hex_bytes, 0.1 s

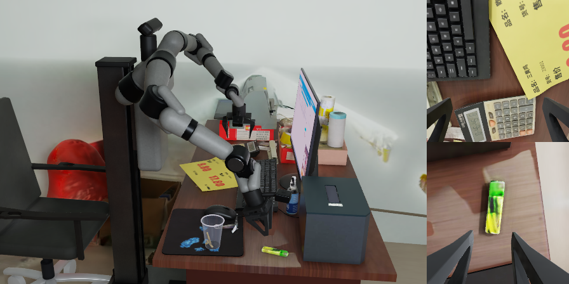R 159 746 1284, 37 92 -13, -33 0 -95, 38. L 106 679 1939, 1 100 0, -100 0 10, 89. Camera 823, 0 34 94, 100 0 0

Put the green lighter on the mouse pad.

7F98008B67F57F781A920800800800800800800021
